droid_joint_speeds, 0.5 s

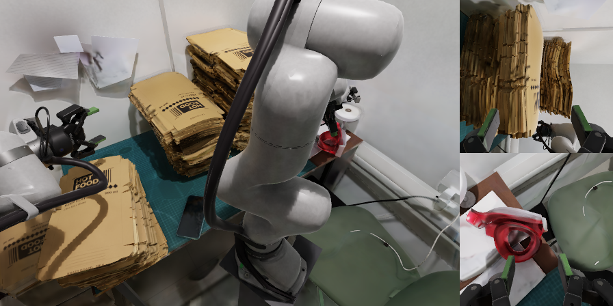R joints -75 1 -8 -140 -46 147 99, 12 -833 158, -36 -28 -89, -61 79 -1, 60. L joints -37 18 3 -112 -111 129 43, 539 -225 318, 15 -97 -20, 4 -20 98, 91. Camera -122 4 795, 42 -55 -72, -79 -61 0

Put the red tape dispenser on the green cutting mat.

[0.01, 0.00, -0.01, 0.00, 0.00, 0.00, 0.00, 0.34, 0.00, 0.00, 0.00, 0.00, 0.00, 0.00, 0.00, 0.00]
